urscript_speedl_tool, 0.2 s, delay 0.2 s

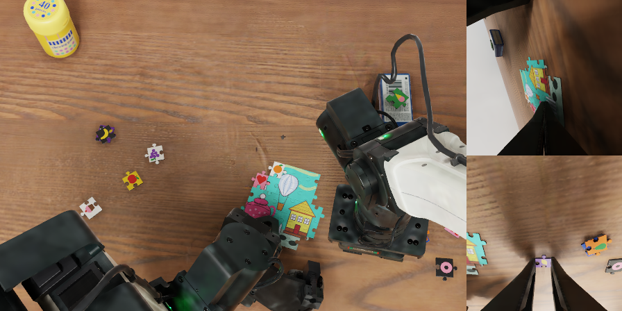R 119 837 247, 1 100 -2, 98 -1 -21, 18. L 0 838 271, 41 59 69, -32 81 -50, 0. Camera 850, -5 92 40, 100 5 0

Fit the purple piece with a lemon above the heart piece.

speedl(in_tool([0.061, -0.092, -0.047, -0.02, 0.00, -0.87]), a=5) # right
rq_move(220) # right
speedl(in_tool([-0.002, 0.000, 0.001, 0.00, 0.00, 0.00]), a=5) # left
rq_move(255) # left
